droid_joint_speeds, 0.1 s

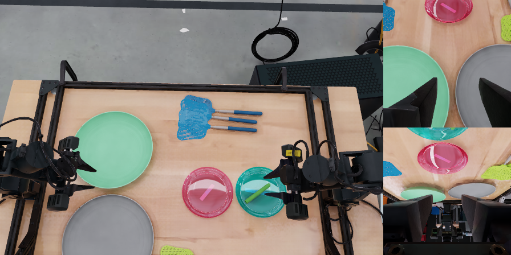R joints 3 41 36 -42 2 3, -7 -230 182, 0 71 -71, -100 1 1, 39. L joints 2 39 38 -44 1 2, 1 231 186, -1 -70 -71, -100 1 0, 39. Camera -189 -28 1021, 37 0 -93, 2 -100 1

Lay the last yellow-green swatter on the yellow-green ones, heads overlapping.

[0.06, 0.03, 0.01, 0.04, 0.06, 0.05, 0.50, 0.00, 0.00, 0.00, 0.00, 0.00, 0.00, 0.50]
